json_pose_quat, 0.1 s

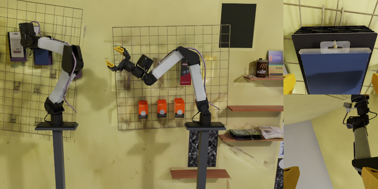R 76 108 568, 18 84 50, -29 54 -79, 76. L 248 552 623, 100 -2 -6, -1 -100 0, 94. Camera -1370 -4 667, 98 -4 -21, -3 -100 1
{"right": {"position": [0.076, 0.108, 0.568], "rotation": [0.863, -0.474, 0.152, 0.084], "gripper": 0.076}, "left": {"position": [0.248, 0.552, 0.623], "rotation": [0.007, 0.729, -0.004, 0.684], "gripper": 0.094}}

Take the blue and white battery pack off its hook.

{"left": {"position": [0.251, 0.550, 0.621], "rotation": [0.003, 0.729, 0.006, 0.684]}}
